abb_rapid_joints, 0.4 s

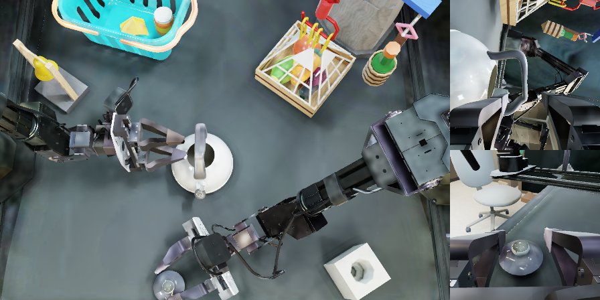R joints 22 38 18 -10 -46 7, -240 80 44, -47 86 -21, 88 47 -1, 45. L joints -2 18 65 -4 -83 -101, -12 64 116, 1 -100 1, 20 2 98, 40. Camera -242 -14 848, 29 0 -96, 0 -100 0
T_ROB_R: MoveAbsJ [21.5,38.2,18.4,-10.3,-45.9,6.6], vmax, fine, tool0;
T_ROB_R: g_MoveTo 44.7;
T_ROB_L: MoveAbsJ [-2.2,18.3,64.6,-3.6,-83.1,-100.9], vmax, fine, tool0;
T_ROB_L: g_MoveTo 40.0;

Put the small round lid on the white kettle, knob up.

T_ROB_R: MoveAbsJ [22.3,41.2,16.6,-10.0,-46.3,6.1], vmax, fine, tool0;
T_ROB_L: MoveAbsJ [-2.3,19.8,60.7,-3.5,-80.5,-100.8], vmax, fine, tool0;
